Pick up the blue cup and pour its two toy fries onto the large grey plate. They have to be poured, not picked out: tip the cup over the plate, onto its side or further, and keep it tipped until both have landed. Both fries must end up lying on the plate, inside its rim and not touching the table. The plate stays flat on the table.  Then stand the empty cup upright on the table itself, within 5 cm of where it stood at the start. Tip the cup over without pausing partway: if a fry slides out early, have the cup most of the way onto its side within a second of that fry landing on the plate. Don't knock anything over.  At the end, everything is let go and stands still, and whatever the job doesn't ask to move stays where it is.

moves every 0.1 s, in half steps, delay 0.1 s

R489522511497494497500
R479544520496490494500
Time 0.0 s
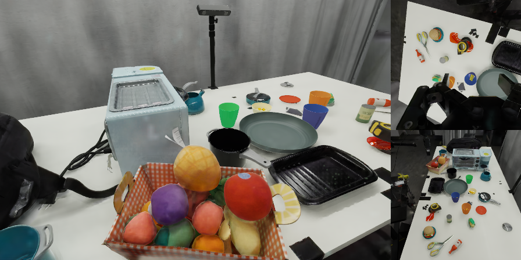C531 R621483366526596511425527440088e663407255

R466566531493484491500
R457580543494480489500
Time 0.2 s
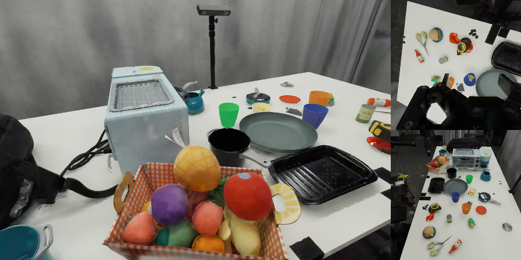C531 R620486366527596510426527438088e662407257

R454584548493478486500
R455582553493476486500
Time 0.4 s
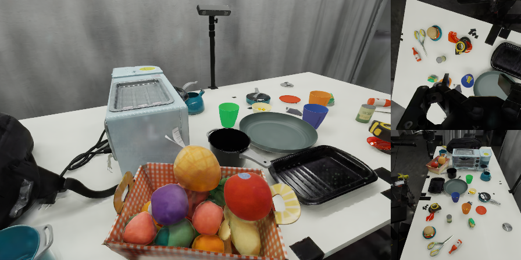C531 R616494368529595509430528434088e659408262

R456578555493474486500
R455574557493474486500
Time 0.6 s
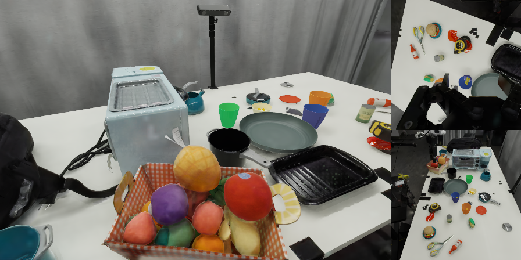C531 R614501371532594508435528430088e655409267

R455574557493474486500
R455574557493474486500
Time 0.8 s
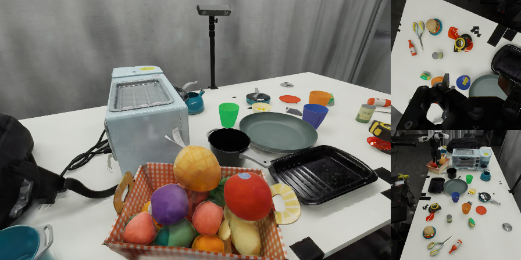C531 R612505373534594508439529426088e653410271

R455574557493474486500
R455576557491472485500
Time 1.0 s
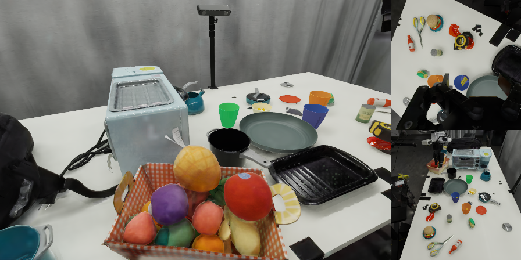C531 R608513376537592508445529422088e648412277

R454578559491472485500
R454578559491472485500
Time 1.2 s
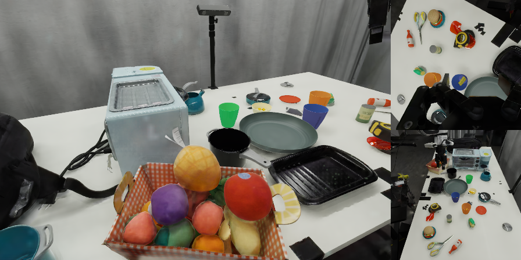C531 R606519379540591508451529418088e644415282

R454580559491470485500
R456580560489468485500
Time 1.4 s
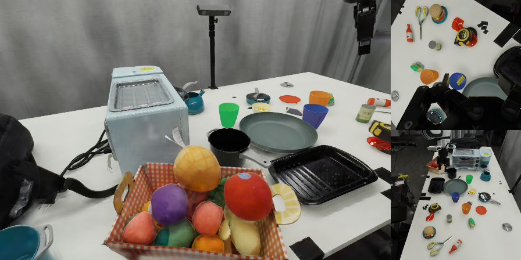C531 R603525381543590508457528414088e640418287

R457580558489468485500
R459582559490468483500
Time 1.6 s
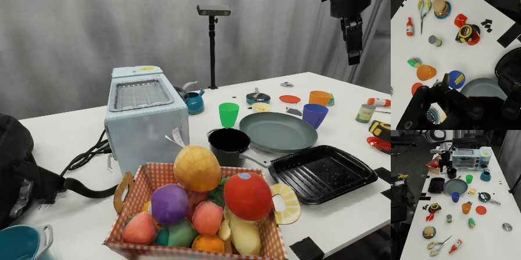C531 R602530383545589508463527411088e638420291

R459584557490466483500
R463576554490468483500
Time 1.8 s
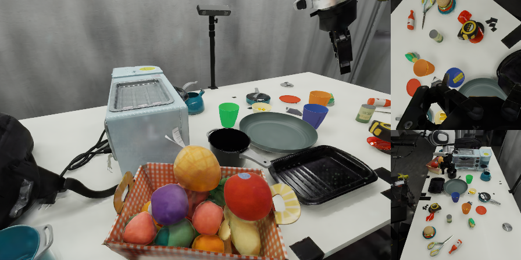C531 R600536386548587509471526408088e634425295

R465576553488466482500
R467578554487464479500
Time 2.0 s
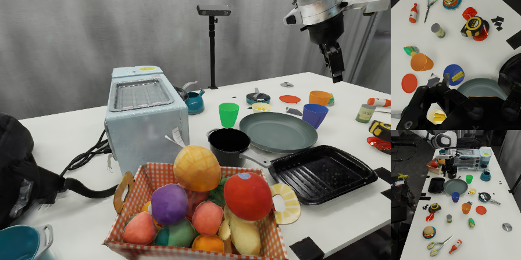C531 R597544389551585511481524405088e630430300

R472562547490470483500
R475566546489468480500
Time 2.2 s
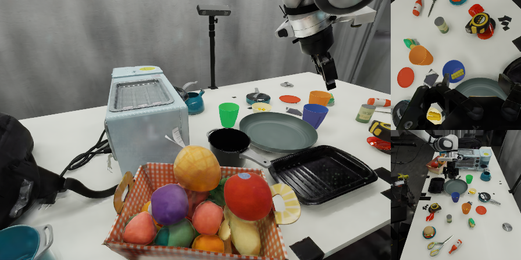C531 R595549392554583513490521403088e626435303

R479568546486464477500
R485548537488472482500
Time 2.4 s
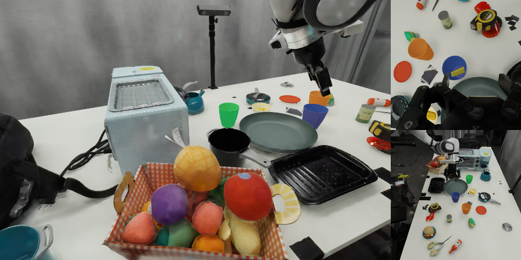C531 R594555394556581515499519402088e624440306

R488550534489472480500
R491544533489470480500
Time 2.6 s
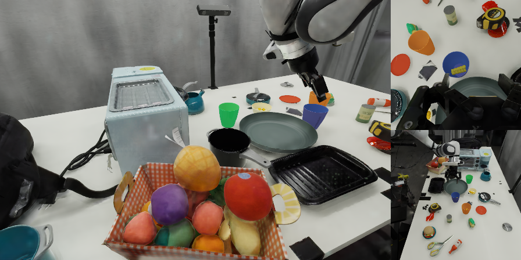C531 R593559396558580516506516401088e622444308

R494534530489472480500
R496532526489474480500
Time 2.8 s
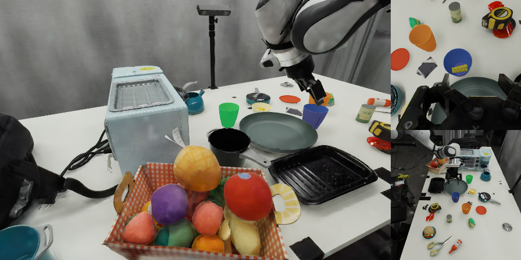C531 R593563398560578518514512402088e620447309

R498528525490476481500
R499524523492478484500
